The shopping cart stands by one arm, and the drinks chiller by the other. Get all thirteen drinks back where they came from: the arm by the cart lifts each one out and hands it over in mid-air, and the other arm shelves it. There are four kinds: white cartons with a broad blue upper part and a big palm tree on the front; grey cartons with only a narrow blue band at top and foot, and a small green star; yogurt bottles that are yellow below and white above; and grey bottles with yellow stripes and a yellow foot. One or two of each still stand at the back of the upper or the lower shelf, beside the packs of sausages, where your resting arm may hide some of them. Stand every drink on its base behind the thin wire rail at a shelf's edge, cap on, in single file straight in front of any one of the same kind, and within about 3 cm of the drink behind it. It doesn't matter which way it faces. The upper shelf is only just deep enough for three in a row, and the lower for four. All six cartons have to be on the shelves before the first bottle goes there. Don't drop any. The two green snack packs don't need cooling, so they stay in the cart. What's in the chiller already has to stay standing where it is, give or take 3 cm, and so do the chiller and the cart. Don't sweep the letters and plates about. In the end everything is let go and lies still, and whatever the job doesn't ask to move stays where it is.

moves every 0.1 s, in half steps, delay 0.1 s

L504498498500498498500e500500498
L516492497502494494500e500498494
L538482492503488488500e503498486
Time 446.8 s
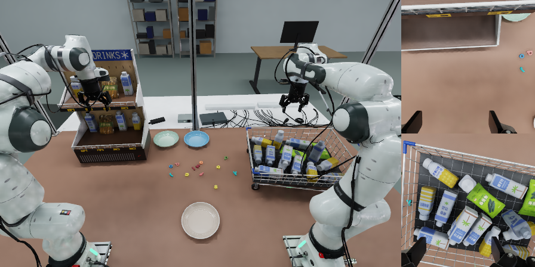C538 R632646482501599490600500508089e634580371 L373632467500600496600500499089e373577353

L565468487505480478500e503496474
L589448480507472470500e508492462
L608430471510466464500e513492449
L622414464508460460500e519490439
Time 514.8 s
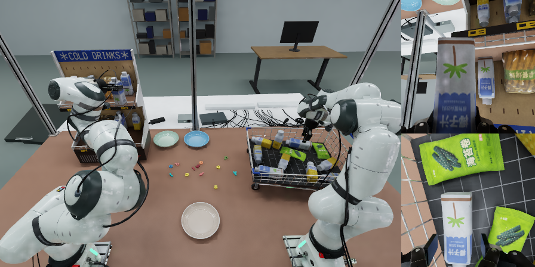C538 R673701494500599511468510406063e642586382 L397606490523539589403500525049e441614332

R524520501494498492500
R520520503494498494500
R514518505
R508512504
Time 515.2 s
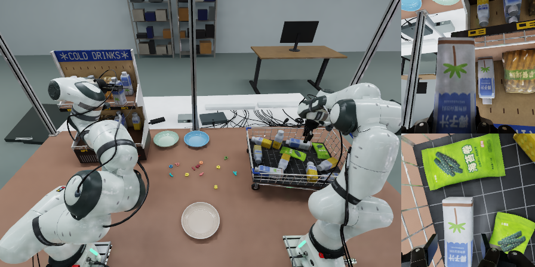C538 R675703494503600509469509406063e643586383 L397606490523539589403500525049e441614332

R502506504
hold
R498496498
R496494496
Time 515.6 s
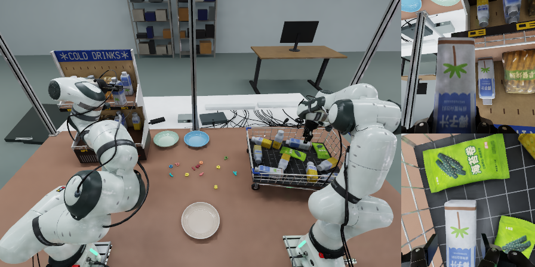C538 R676704495504600508469509405063e643587385 L397606490523539589403500525049e441614332

R496496494
R496496494
R496496494
R496496496
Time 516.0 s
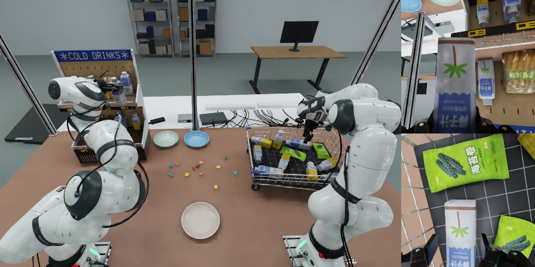C538 R676704495503600508469508405063e643587385 L397606490522539589403499525049e441614332

R498496496
R498496496
R496506498 L498500502
R496514498 L498500502500496498490
R496524500 L490498501498486500490
R496532500 L486498501498476500490
R498530502 L484496501498466502490
R500526506 L484494503498458502490
R502520508 L486494507500460504490
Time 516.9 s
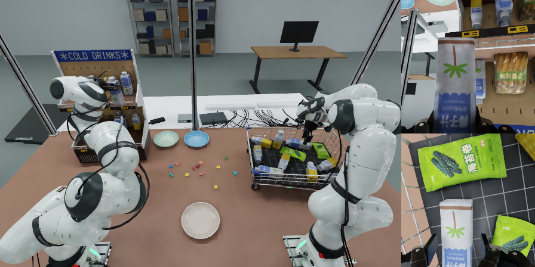C538 R675706494503600507469507405063e643588386 L394605490513540591401501514049e442615331

R501518510 L485496513500464504490
R501528510 L484500539500474506490
R500538508 L479504567500482504490
R500552508 L477504603500488504490
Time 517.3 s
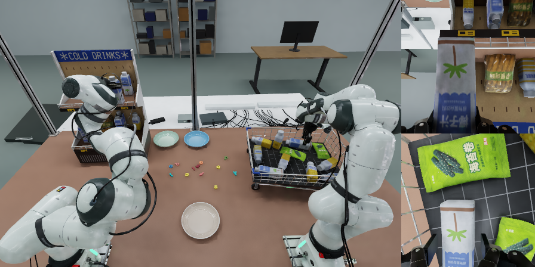C538 R676709495504600508469508405063e643588387 L394604490500541591400500500049e445621333

R500562508 L474504629500492502490
R500552506 L479500647
R498538506 L482496657
R496518506 L488494656504502494490
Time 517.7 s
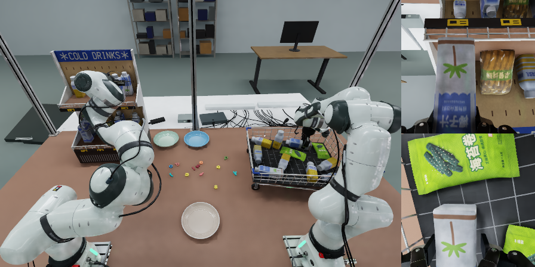C538 R676717495505600507469508405063e644591391 L391607505493542590400496495049e445623347

R494502506 L491494650506502494490
R494494506 L494518626506504492490
R494492506 L497540606506504492490
R494494504 L498546572504504492490
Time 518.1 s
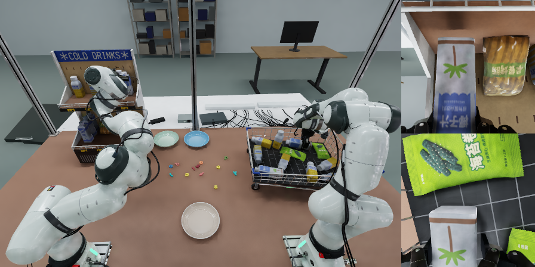C538 R676719495505600507469508405063e644592392 L390609524493542590400495494049e441623363

R496494504 L500540546504502494490
R496494502 L499518526506504494490
R498496500 L499502516506504496490
L495494514506502496490
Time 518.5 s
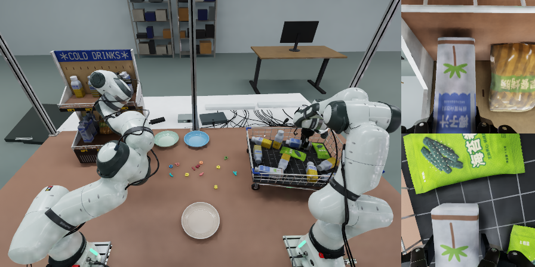C538 R676719496504600508468509406063e644592392 L390616530494543590400497494049e439624368

L493494512506502498490
R500498496 L493494512506502498490
R500498496 L495494512504502498490
R500498496 L493498512
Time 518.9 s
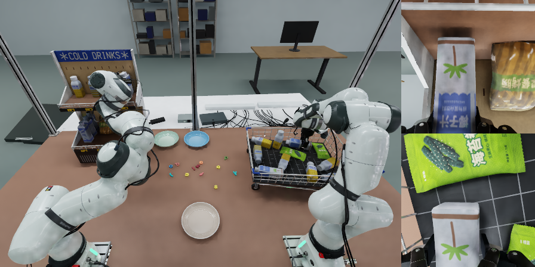C538 R675719496504600508469509405063e644592392 L390616531494542591400498495049e439624368

R502498496 L494498510
R502498496 L496500508
R500498496 L500500506
hold
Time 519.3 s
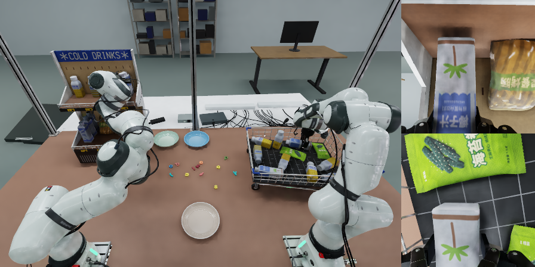C538 R676719496503600508469509405063e644592392 L389616532495541591400498495049e439624370

hold
hold
hold
hold
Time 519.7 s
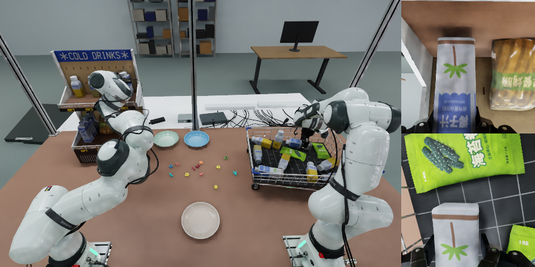C538 R676718496503600508469509405063e644592392 L390615532495541591400498495049e438624370

hold
hold
R500502498500500500460 L498508498
R500502498502500500460 L498518500
R500502498500500500460 L498530500
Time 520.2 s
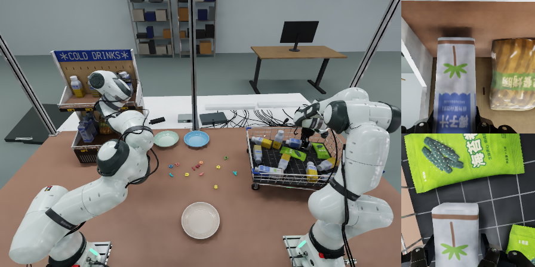C538 R676718496503600508469509405057e644592392 L390616532495541591400498495049e438625370

R500502498500500500460 L496540502
R500492498500500500460 L492534500
R500484496500500500460 L490524496
R498442494 L490516494
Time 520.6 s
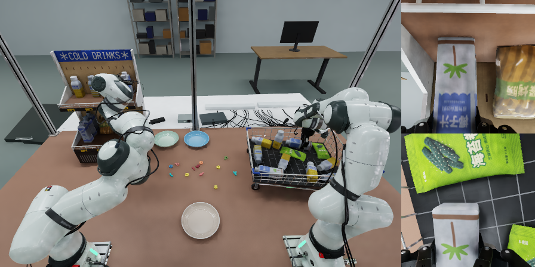C538 R676718496503600508469509405051e644591391 L390619534496540591400499496049e439625370

R497400490 L490516494
R495352488 L490516494
R493320488504500500490 L490516494
R469316484504498506490 L490516494500498502527
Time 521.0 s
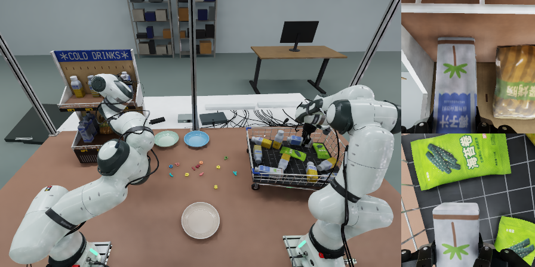C538 R674707494501600507469507405050e643588386 L390619534496540592400499496049e439625370

R447326481503496512490 L490516494498498502527
R401358479501494524490 L492514492498498502527
R363384479502490534490 L494514492498498502521
R339404480502490540490 L505500474498500502507
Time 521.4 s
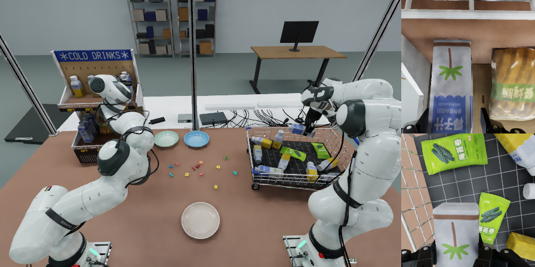C538 R664683489492599507470505405050e641581373 L388620533495540591400499495072e439625370

R331414478502488542490 L512486455
R331416474502490542490 L516462411
R333416470504490544490 L516446375
R333414468504490544490 L520440345
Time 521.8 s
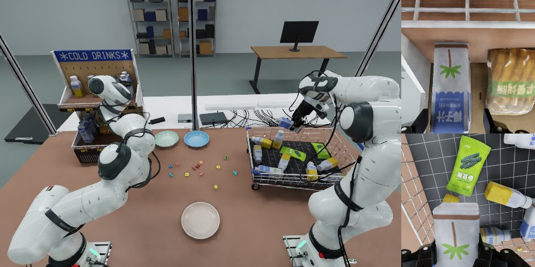C538 R636670485467594506476498403049e638579366 L389617527494538592400498494076e441625364

R336414466506492544490 L524448333492506498500
R334414466506492544490 L550468344488520499500
R334414466506492544490 L571486361484532501500
R334414464506492546490 L608508389480548505500
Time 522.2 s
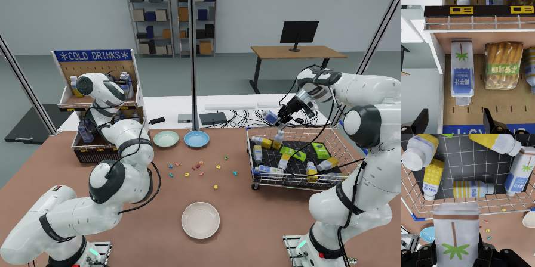C538 R609659480444583505483494402049e636577360 L394605504498537593400497499076e445622344

R334414466506494546490 L633520409480562507500
R336414466506494546490 L652528423482572507500
R336414466504494546490 L660530432484578503500
R336414466504494546490 L665526436484584499500
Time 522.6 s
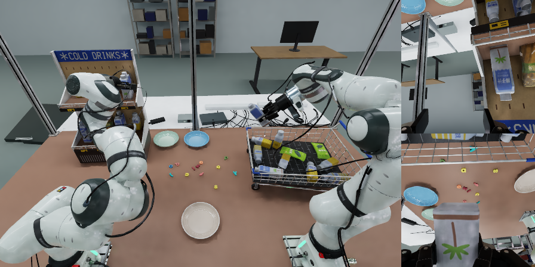C538 R581647474425566503490494401049e634576355 L415604489523542588404493529076e443618328

R336412466504494546490 L669520438484588495500
R335420468506496546490 L671512438484590493500
R335430470506498546490 L675504439484592491500
R337450474506498546490 L679496441484592491500
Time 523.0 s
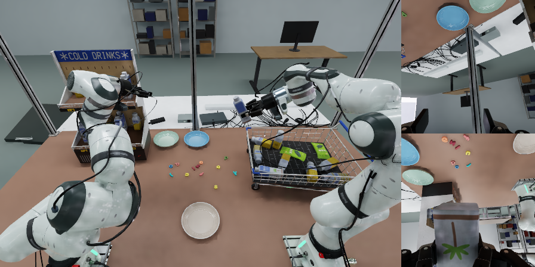C538 R554635468410544500497494400049e633576353 L440608478554549568424493565076e437611322

R337466474506498546490 L679490441486592491500
R337482478506500546490 L679490441488592493500
R335494486504500546490 L677488439490590492500
R342502494502498540490 L661486444492582492500
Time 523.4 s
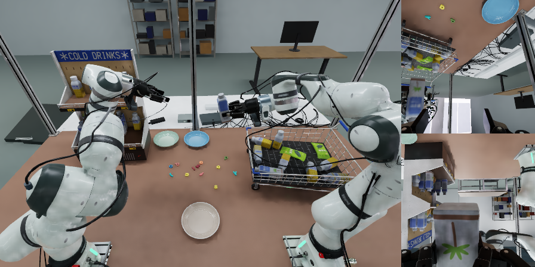C538 R528628460402520499501498400049e630577353 L468610467578551537459497591076e430601325

R350504502500498534490 L645484449495574490500
R379502516499500524490 L610484465496556492500
R403494527499502516490 L583482476498540492500
R436488535500502510490 L549478484498526494500
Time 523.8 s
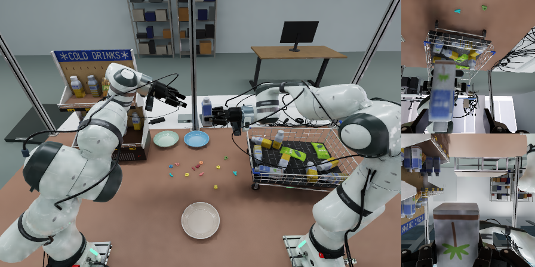C538 R507630454400503497503500400049e626578360 L490614461586549510489499599076e425595334

R460484536498502506490 L529476487498516494500
R476484535 L512472491498512496500
R482488531 L504470492498510496500
R485490529 L502470494498510496500
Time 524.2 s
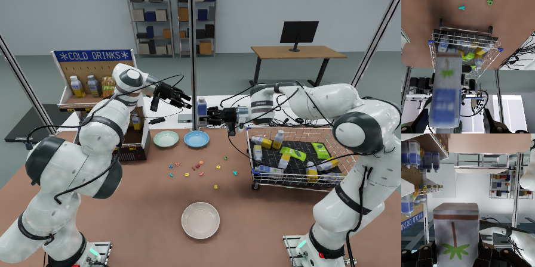C538 R503630455400501497503501400049e624579364 L495615460587549506494499600076e425595337

R485492527 L502470494496510496500
R485494523 L500470494496510496500
R487498517 L500470494496510496500
R492500510 L500474494496508496500
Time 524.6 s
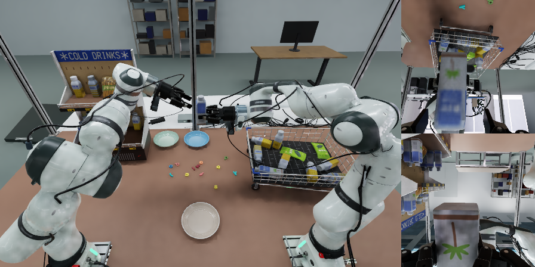C538 R501629458400500498502501400049e623579365 L495614459587549505495499600076e424594337

R498500504 L496480496498506496500
L496492496
R504496498 L498500496
R504496496 L500506496
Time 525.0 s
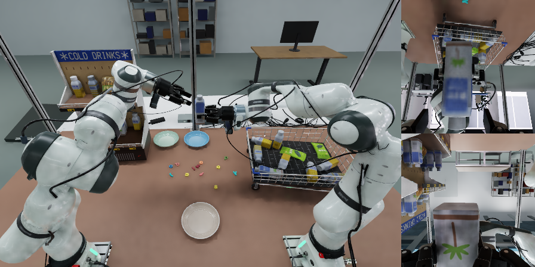C538 R500629459400500498502499400049e622580367 L495610459589546502498500600076e422592339

R504496494 L502508498
R504496494 L502508498
R504498494 L500506500
R504498494 L500504500
